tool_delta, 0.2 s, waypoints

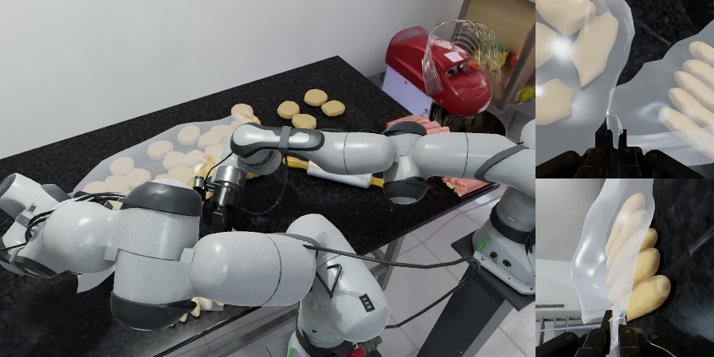R -148 998 717, -21 37 -91, -5 92 39, 10. L -396 986 679, 43 89 13, 80 -32 -51, 9. Camera 1057, 0 72 70, 100 0 0

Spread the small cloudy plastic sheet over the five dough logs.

R500501499499500500490 L503496505500502500491
